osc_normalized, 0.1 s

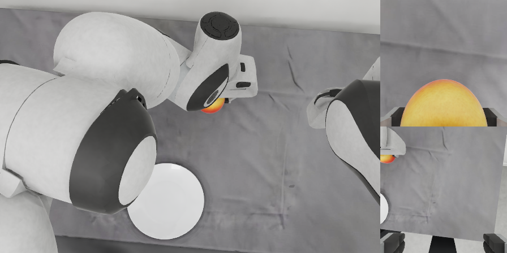R 331 -248 319, 0 0 -100, 2 -100 0, 78. L 511 -15 74, 1 1 -100, 2 -100 -1, 67. Camera 60 38 951, 40 0 -92, -1 -100 0

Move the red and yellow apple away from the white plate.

[0.000, 0.000, 0.000, 0.000, 0.000, 0.000, -1.00, -0.036, 0.082, 0.001, 0.000, 0.000, 0.000, -0.63]
